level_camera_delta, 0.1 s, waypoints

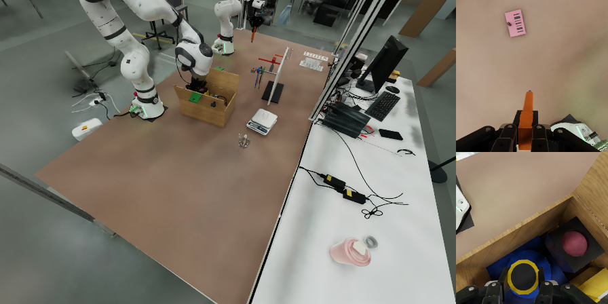R -168 723 996, -26 91 33, 79 0 62, 39. L 251 590 1675, -7 99 12, -94 -2 -34, 15. Camera 868, 5 81 59, 100 -7 0

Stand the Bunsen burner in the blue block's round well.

R501506499500501500461 L500500500500500500485
